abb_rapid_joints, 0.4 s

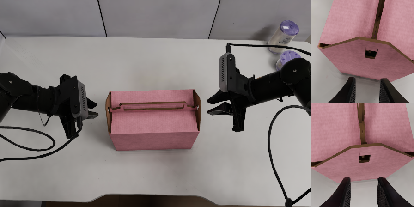R joints 2 91 -62 44 66 -101, 292 -150 208, 3 65 -76, 100 -5 0, 24. L joints -2 84 -53 -46 61 97, 280 164 207, 15 -62 -77, -97 -24 1, 22. Camera 10 5 863, 40 -1 -91, 0 -100 1
T_ROB_R: MoveAbsJ [1.9,90.7,-61.7,43.5,66.5,-101.2], vmax, fine, tool0;
T_ROB_R: g_MoveTo 23.5;
T_ROB_L: MoveAbsJ [-1.8,84.3,-52.7,-46.4,60.8,97.3], vmax, fine, tool0;
T_ROB_L: g_MoveTo 21.8;

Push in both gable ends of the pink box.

T_ROB_R: MoveAbsJ [8.3,91.2,-62.6,44.0,62.0,-95.8], vmax, fine, tool0;
T_ROB_R: g_MoveTo 24.1;
T_ROB_L: MoveAbsJ [-9.5,84.6,-54.2,-46.5,55.7,90.1], vmax, fine, tool0;
T_ROB_L: g_MoveTo 22.3;
